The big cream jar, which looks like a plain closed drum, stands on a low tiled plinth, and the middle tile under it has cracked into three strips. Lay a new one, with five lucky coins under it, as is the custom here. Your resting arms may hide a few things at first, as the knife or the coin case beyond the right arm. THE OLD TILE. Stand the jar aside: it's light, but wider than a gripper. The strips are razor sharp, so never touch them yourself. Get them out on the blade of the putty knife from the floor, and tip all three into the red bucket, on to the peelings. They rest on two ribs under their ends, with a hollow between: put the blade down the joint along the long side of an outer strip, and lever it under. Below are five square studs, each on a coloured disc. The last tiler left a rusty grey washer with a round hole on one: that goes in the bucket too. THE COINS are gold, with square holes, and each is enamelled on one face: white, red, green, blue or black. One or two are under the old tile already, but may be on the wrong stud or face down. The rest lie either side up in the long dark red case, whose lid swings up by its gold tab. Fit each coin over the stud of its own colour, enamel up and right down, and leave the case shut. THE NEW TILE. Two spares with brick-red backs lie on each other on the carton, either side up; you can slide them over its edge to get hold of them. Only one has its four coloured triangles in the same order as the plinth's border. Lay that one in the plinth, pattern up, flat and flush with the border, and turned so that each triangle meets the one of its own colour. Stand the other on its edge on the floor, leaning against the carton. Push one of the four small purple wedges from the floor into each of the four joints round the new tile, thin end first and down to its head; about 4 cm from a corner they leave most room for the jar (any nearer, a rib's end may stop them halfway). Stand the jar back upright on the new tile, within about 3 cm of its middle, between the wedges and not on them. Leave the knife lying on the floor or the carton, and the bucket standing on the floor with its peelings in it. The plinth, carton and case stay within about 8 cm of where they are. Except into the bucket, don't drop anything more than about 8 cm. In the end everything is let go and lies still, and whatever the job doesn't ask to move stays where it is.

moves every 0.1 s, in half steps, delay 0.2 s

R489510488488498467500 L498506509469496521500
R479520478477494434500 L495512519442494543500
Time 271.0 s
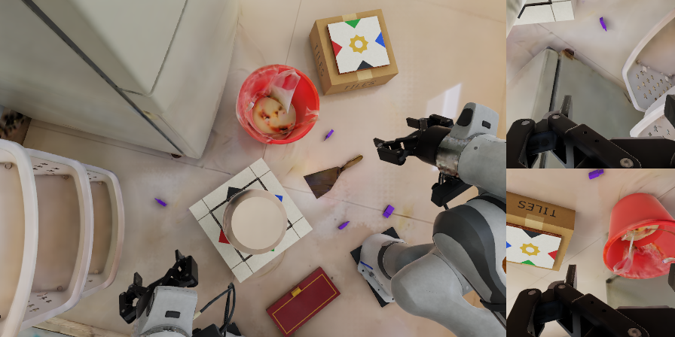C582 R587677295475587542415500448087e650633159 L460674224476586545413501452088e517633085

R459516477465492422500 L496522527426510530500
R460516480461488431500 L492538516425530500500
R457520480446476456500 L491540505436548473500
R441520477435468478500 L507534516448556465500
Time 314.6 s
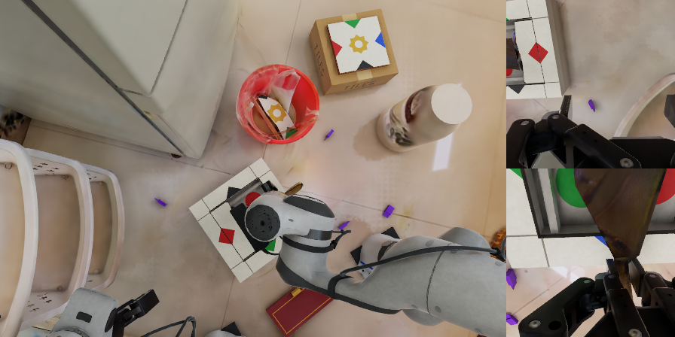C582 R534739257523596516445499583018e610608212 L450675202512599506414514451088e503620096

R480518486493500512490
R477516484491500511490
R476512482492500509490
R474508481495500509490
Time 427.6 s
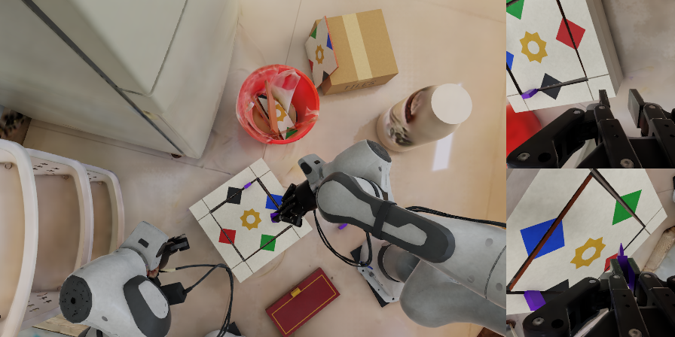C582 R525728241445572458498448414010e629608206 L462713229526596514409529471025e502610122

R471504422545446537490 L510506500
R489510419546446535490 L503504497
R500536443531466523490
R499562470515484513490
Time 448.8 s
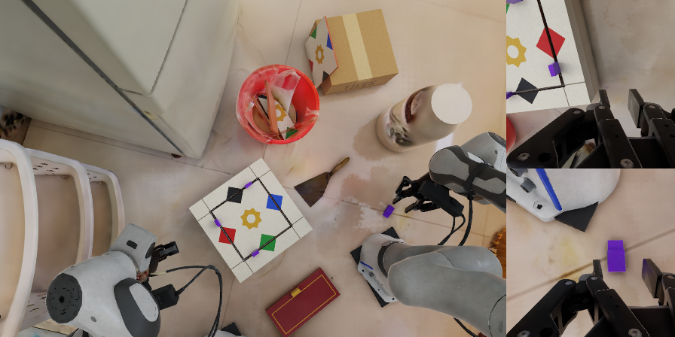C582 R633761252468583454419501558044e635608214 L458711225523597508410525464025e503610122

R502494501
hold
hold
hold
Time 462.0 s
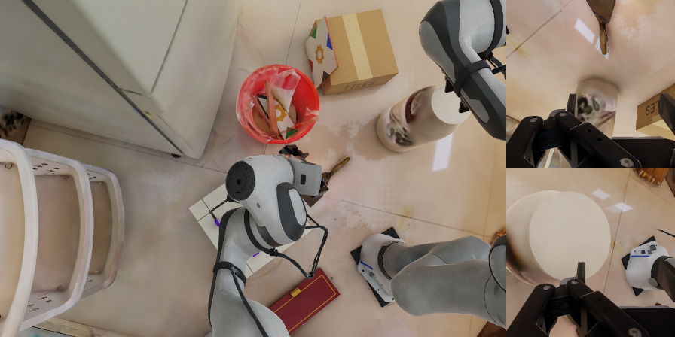C582 R637684317537579451503446416074e619610234 L556712279559579517448521583080e495612163

R617502563488494505507 L589518555511512499500
R614512563489492514500 L586522553511512499500
R597548546501500540505 L586524553510512498500
R575578531510506560500 L586528553510512498500
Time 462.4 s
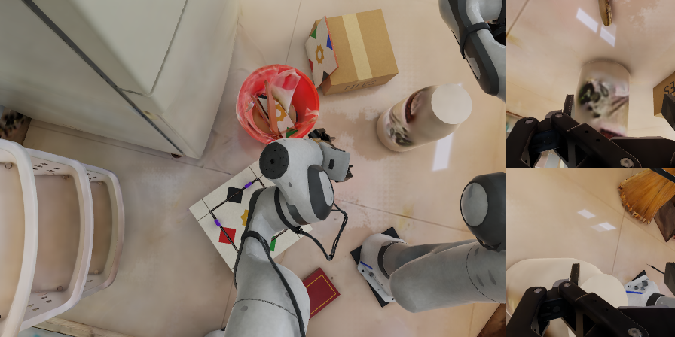C582 R662685331542573446507438422083e617618251 L575716290562576518456515589084e499619178

R540598502521514575500 L585530554511510499500
R506606484526520578500 L586532553511510499500
R478612474529522581500 L585536551510510498500
R480610471530522579500 L583538553510510498500
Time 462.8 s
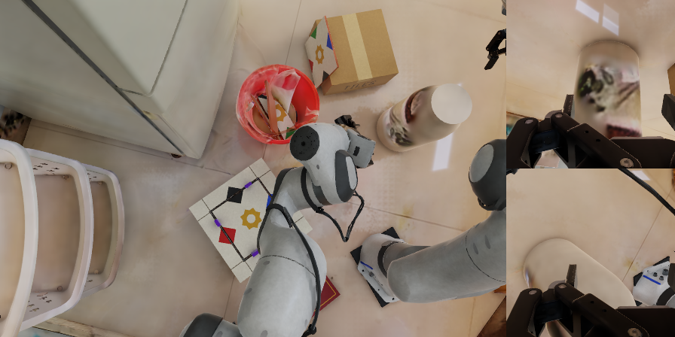C582 R673706334492589454530458414087e629624260 L596723301565573518465507594084e506632192

R480610471529522578500e574518501 L583538553511510499500
R479610475528522580500e586538519 L585538551511510499500
R490562490517514545500 L547522534506504499500
R500514500504504511500 L510506513
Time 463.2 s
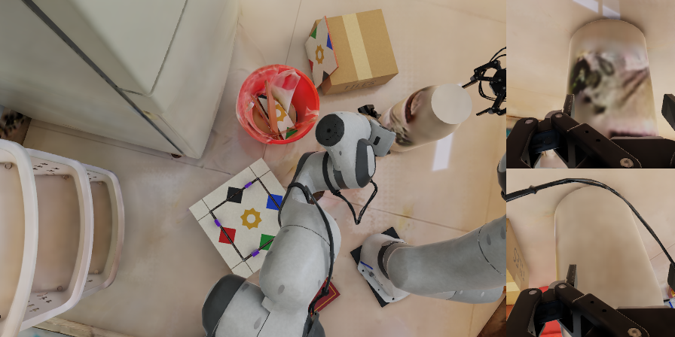C582 R669727328441577475530492405087e639625260 L612730310568571519472501596084e513644201

R489472514501496493500 L490492500
R493484502 L495496496
R512506489 L498506499
R507500495
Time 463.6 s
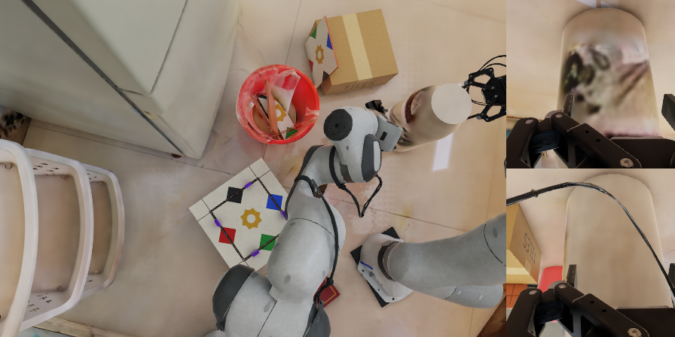C582 R667731328432571480528500404087e645628261 L615731313568571519473500596084e516650204

R496494505
R496496502
R503500497
R503500497
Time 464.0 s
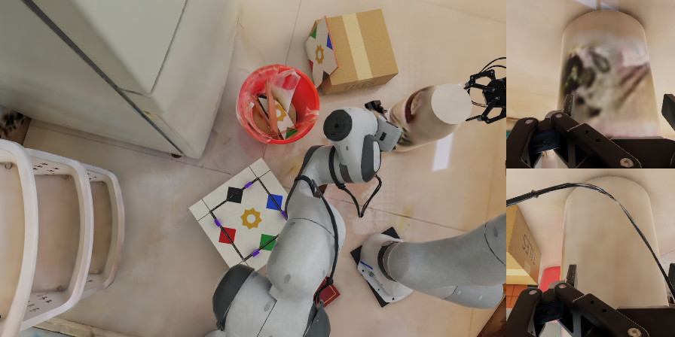C582 R668732328432570481527500404087e645628261 L615732313568571519473500596084e516651204

hold
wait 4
R484510494 L519510505
R465522489 L538522511
R452530486 L550532515
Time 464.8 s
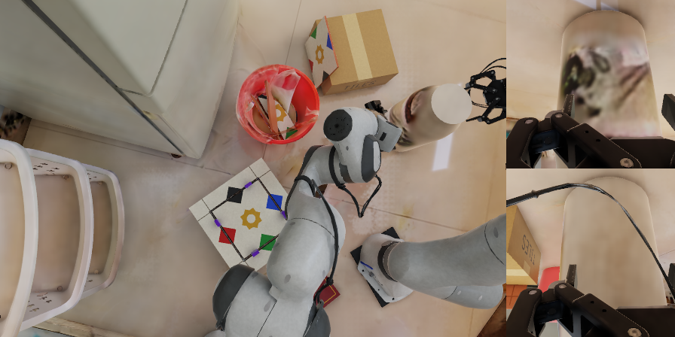C582 R668732327432570481527500404087e645628261 L615732313568571519473500596084e517652204

R454528490 L546532517
R469514493 L530512514
R481502498 L521502509
R486496499e507492485 L513498506
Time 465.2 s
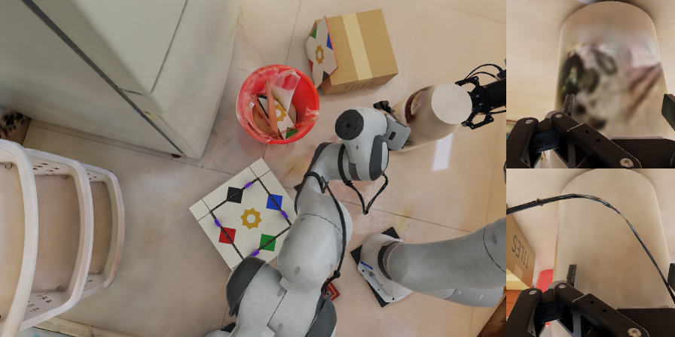C582 R659737324432571481527500404087e642625259 L624738315568571519473500596084e522660206

R486498499e510492485 L513502506
R485500493 L516504506
R482500493 L519502502
R479500493 L517500501
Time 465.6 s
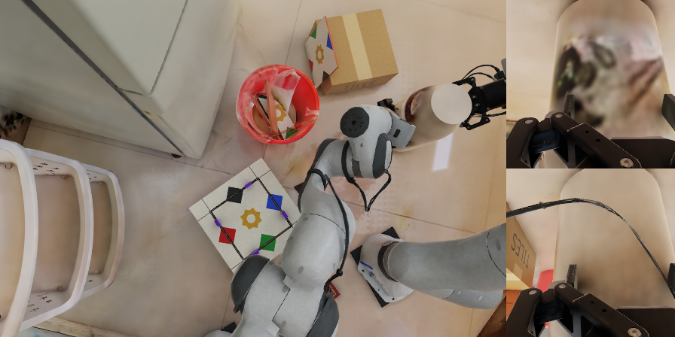C582 R657737324432571482526501404087e642623256 L627737316568571519473500596085e524664206

R479500493 L517500501
R479500493496498505500 L517500501
R479500493496498505500 L517500501
R479500493496498505500 L517500501
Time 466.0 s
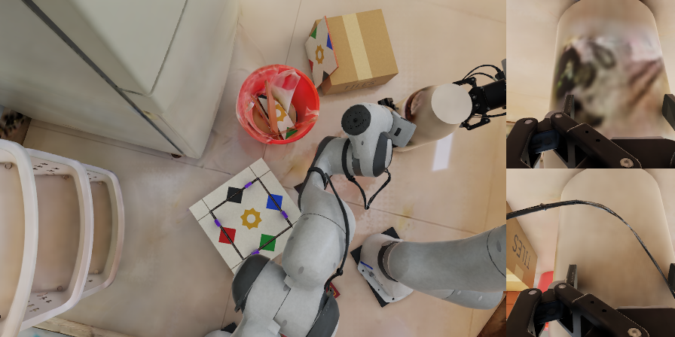C582 R658737324433572483526501403087e642623256 L627738316567572518473500596085e525664206

R479500493496498505500 L517500501
R479500493496498505500 L517500501
R479500493496498505500 L517500501
R479500493496498505500 L516500500
R479500493496498505500 L516500500
R479500493496498505500 L516500500
R479500493496498505500 L516500500
R479500493496498505500 L516500500
R476498491496498505500 L520498501
R472496490496498505500 L524496502
R472492490496498505500 L524492502
R472490490496498505500 L524490502
R470486489495496506500 L523486501
R470482489496496507500 L523482501
R470478489496498507500 L523478501
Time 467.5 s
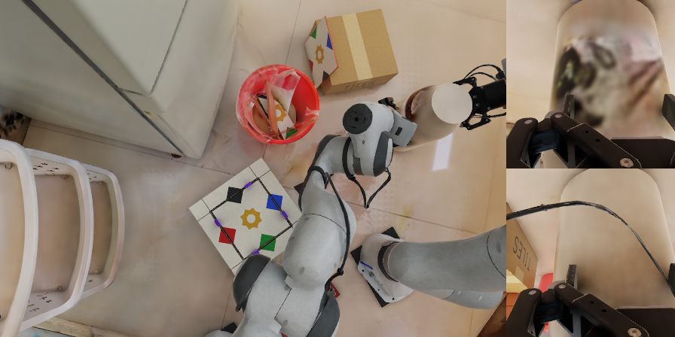C582 R658737324434573483526501403087e642623255 L627738317567572518474501596085e525665206

R470474489496498507500 L523474501
R470474489495498509500 L523470501
R470476489495498509500e504492485 L523470501
R470476489495496509500e506492484 L523470501
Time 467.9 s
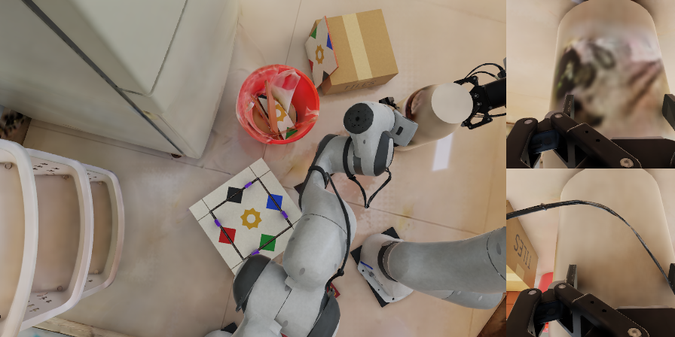C582 R658735325434573483526501403087e642622254 L627736317566573518474500596085e525664206

R470474489496498507500 L524468499
R470480489496496507500 L523474501
R470486489496496507500 L523480501
R470490489496496507500 L523484501
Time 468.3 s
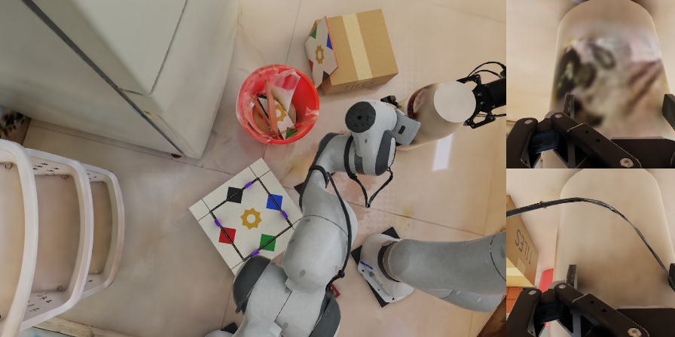C582 R658732325434573483526501403087e643621253 L627734317566573518474500596085e525664206

R470490489496498507500 L523484501
R470490489496498507500 L523482501
R470490489496498507500 L523482501
R470488489496496507500 L523482501502500494500
R470488489496496507500 L523482501502500494500
R470488489496496507500 L523482501502500494500
R472488490496498507500 L524482502502500494500
R472488490496498507500 L524482502502500494500
R472488490496496507500 L524482502502498494500
R470488489496496507500 L523482501502498494500
R470488489496496507500 L523482501502498494500
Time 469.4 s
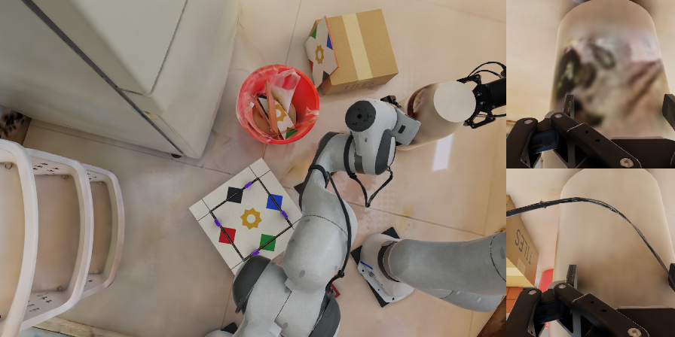C582 R658732324434573483526500403087e643621252 L627734317566573517474501597085e525664206

R470488489496496507500 L523482501502498494500
R470488489496496507500 L523482501502498494500
R470480489496496507500 L523472501502498494500
R470470489495496509500 L523464501502498494500
R470450489495496509500 L523442501
R470438489495498509500 L524428499
R472430487496498507500 L524422499
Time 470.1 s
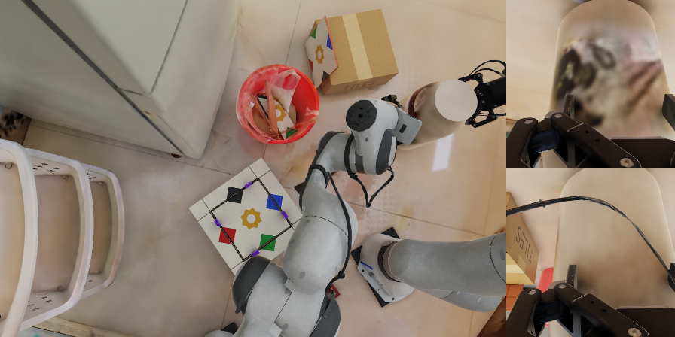C582 R658730325434573483526500403087e642620251 L627731317566573518473501596085e525662205

R472434487496498507500 L524426499
R472436490496496507500 L524430499
R472436490495496509500 L524430499
R473434488496498507500 L524428499
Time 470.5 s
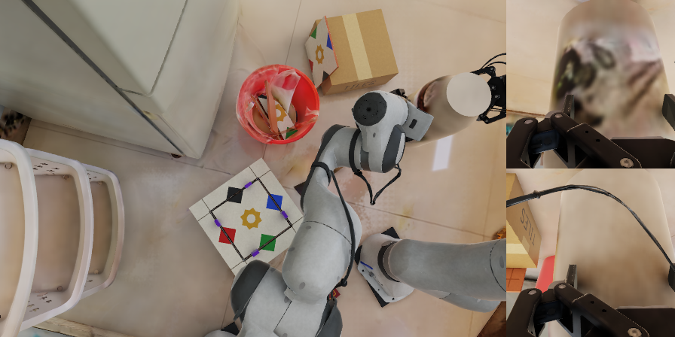C582 R657717325434573483526501403087e641617247 L627718317566573518473501596085e524657204

R472434487496498507500 L524428499
R464432484495496506500 L517426496
R457430480494496508500 L509424492502498494500
R431446467495494509500 L485442474504498495500
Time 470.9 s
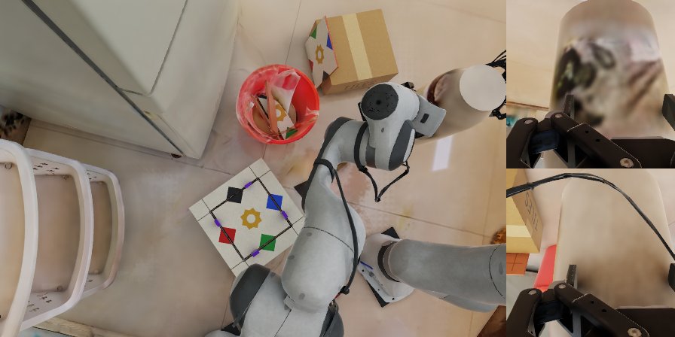C582 R657707324434573483526501403087e639615243 L627708317566573517474501596085e523653202

R413462454496494507500 L466460462504496495500
R400482446496492507500 L453478453502496494500
R401488447496492505500 L454484455504496493500
R403490448496494507500 L456486456504496493500
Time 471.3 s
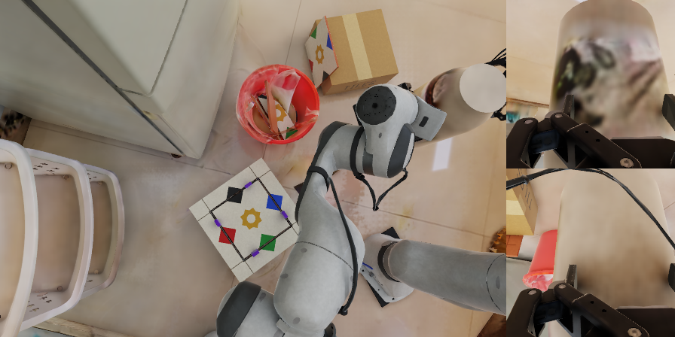C582 R646698318434573481528500404087e634611234 L616699310565573519472501596085e516639195

R403490448496494507500 L456486456504494493500
R404488447496494507500 L456482456502496494500
R401488450498494506500 L453482459504496493500
R401490450498494506500 L453484459504496493500
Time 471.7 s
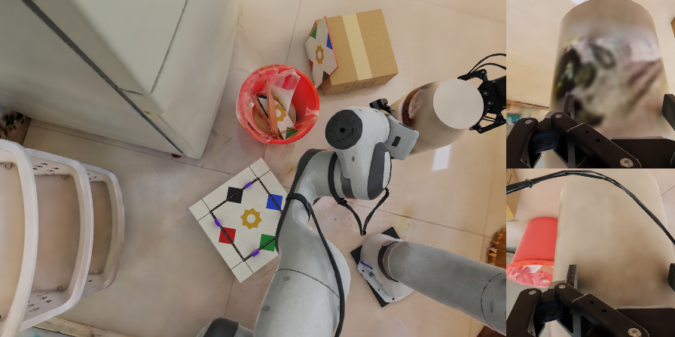C582 R633698311434572479530500405087e629608224 L603700302565573520469501595085e508627186

R403490448498494506500 L455484458504496495500
R405490448498494506500 L456482459504496495500
R404490450498494506500 L455480460502496494500
R404490450498494506500 L455482460502496494500
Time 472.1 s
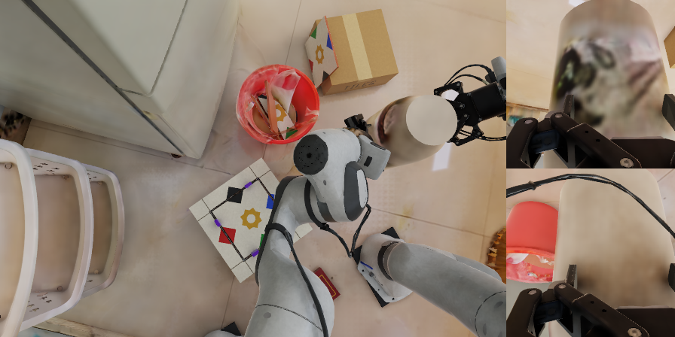C582 R618698302435573477533500406087e624607212 L588700292565573523467501594085e502618175

R404490450496494507500 L455482460502496494500
R405490448496494507500 L456480462502496494500
R404490450496494505500 L454480462502496494500
R404490450496494505500 L454480462504496495500
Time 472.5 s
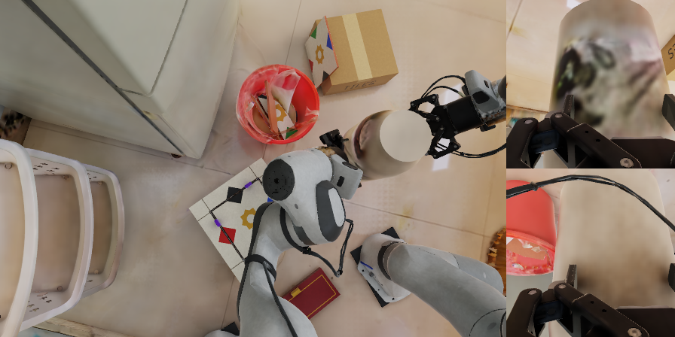C582 R601698293435572475536500407087e619608200 L571700282564573525463501593085e498611161

R405488448496496505500 L455480463504496495500
R405490448498496506500 L456480462502496494500
R405488448498496506500 L455480463502498494500
R404488450495494506500 L455480463502498494500
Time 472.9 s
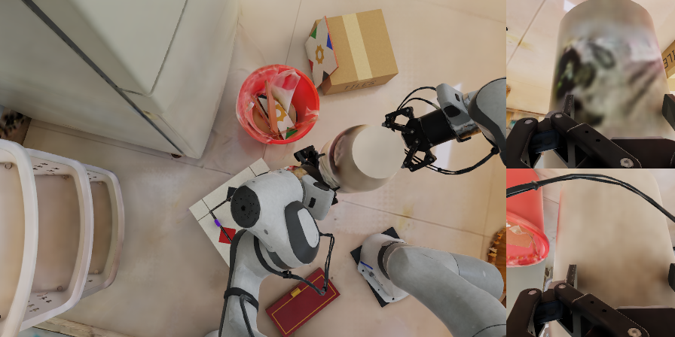C582 R588698285437573473539500408087e617610191 L558700273563573527461500592085e495608150

R405488448495494506500e513514459 L455480463502496494500
R405488448498494506500e516516459 L457480464504496495500
R405488448498496506500 L455480463504498495500
R407488447496496505500 L455478463502498494500e509504442
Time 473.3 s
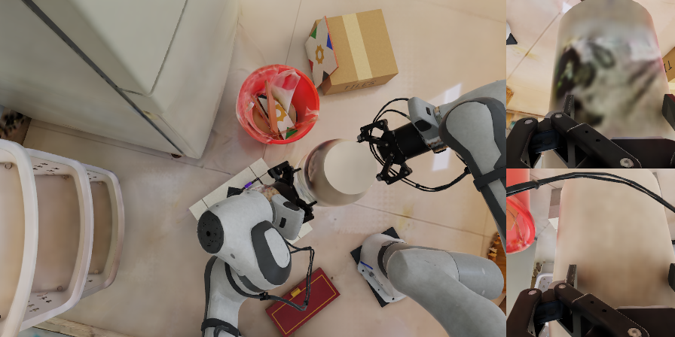C582 R572698277437572472541500409087e616613182 L543700264563573529458500591085e494607137

R405488448496494505500 L454478465501498496500e510506446
R405488448496494505500 L455478466502496494500
R407488447496494505500 L457480464502496494500
R405486445495494506500 L455480463502498494500
